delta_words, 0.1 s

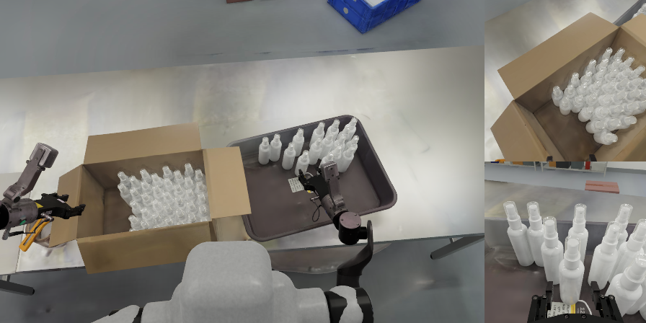R 208 1097 497, -31 38 87, 94 0 33, 49. L -449 881 313, 24 87 44, 88 0 -47, 49. Camera 1206, -1 90 44, 100 1 0

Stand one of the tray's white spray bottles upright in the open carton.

R left 4 down 5 away 5 cw 3 open 1 L right 0 close 1
